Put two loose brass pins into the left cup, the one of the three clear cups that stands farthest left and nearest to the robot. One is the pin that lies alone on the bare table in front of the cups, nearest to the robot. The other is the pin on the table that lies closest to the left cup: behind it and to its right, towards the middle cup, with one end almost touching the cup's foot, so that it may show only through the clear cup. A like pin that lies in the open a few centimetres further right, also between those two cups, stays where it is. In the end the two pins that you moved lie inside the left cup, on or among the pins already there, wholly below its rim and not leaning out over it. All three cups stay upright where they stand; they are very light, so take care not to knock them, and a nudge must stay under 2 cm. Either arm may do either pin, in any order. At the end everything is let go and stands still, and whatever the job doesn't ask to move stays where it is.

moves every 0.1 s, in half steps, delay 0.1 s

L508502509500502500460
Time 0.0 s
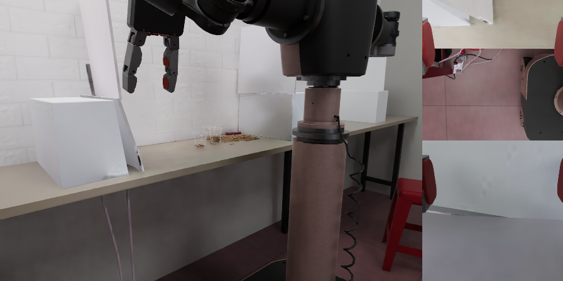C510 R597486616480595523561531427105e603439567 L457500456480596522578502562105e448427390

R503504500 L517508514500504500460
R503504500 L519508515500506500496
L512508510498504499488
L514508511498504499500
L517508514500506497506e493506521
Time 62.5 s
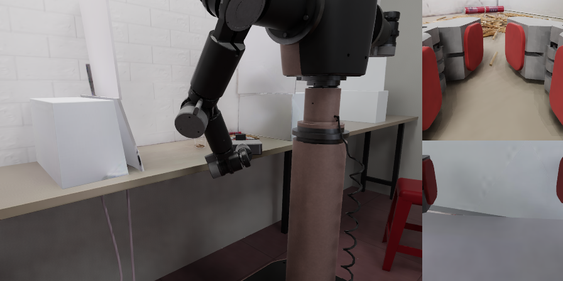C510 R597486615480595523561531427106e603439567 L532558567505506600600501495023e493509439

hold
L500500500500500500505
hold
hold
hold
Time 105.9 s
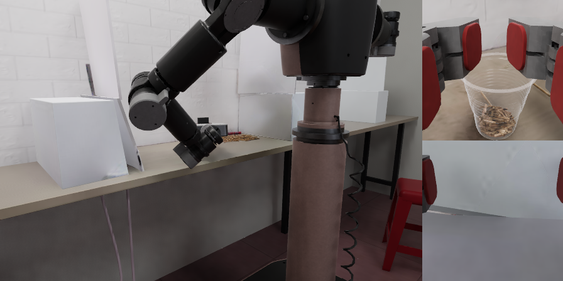C510 R597486615480595523561531427106e603439567 L488541553485508599599502514026e464501418

hold
hold
hold
hold
hold
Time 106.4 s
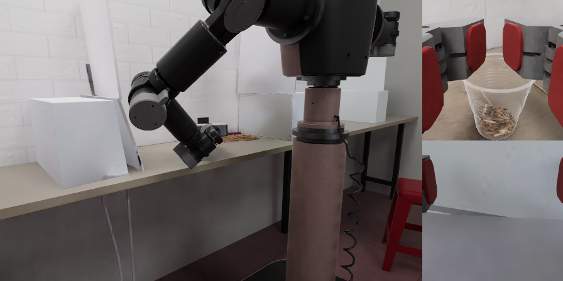C510 R597486615480595523561531427106e603439567 L488541553485508599599502514021e464501418

L502500501500500500506
L500500500
hold
L500500500500500500506
hold
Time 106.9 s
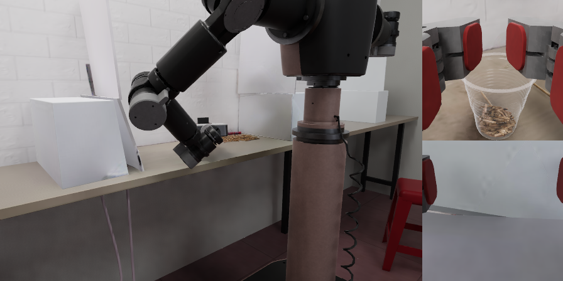C510 R597486615480595523561531427106e603439567 L488541553485508599599502514026e464501418

hold
hold
hold
hold
hold
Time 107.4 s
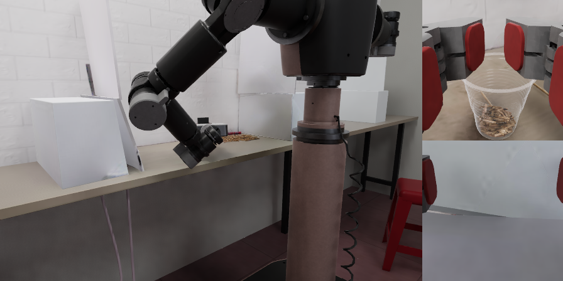C510 R597486615480595523561531427106e603439567 L488541553485508599599502514018e464501418

L500500500500500500507
hold
hold
L500500500500500500506
hold
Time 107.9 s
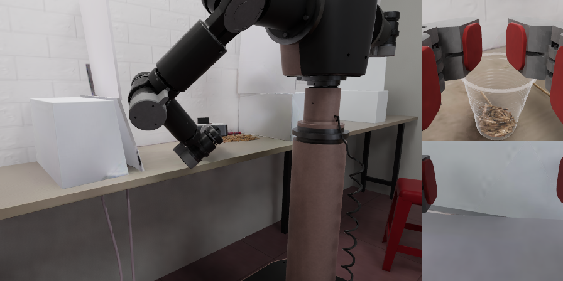C510 R597486615480595523561531427106e603439567 L488541553485508599599502514025e464501418

hold
L500500500500500500506
hold
hold
hold
